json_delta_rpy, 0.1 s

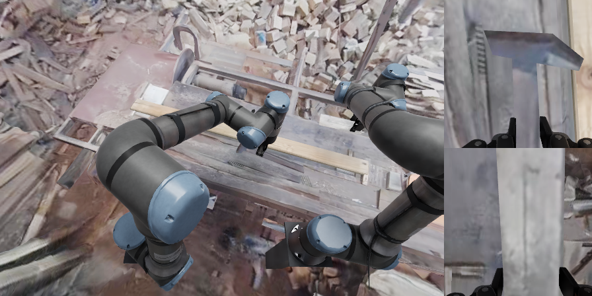R 496 -559 93, -1 0 -100, 96 -28 -1, 60. L 337 -131 113, 0 0 -100, 92 -39 0, 27. Camera -153 40 991, 50 -1 -87, 1 -100 2

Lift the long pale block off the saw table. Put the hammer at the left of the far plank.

{"right": {"grip": 0.23}, "left": {"position": {"x": 0.4, "y": 0.0, "z": 0.5}, "grip": 0.00}}
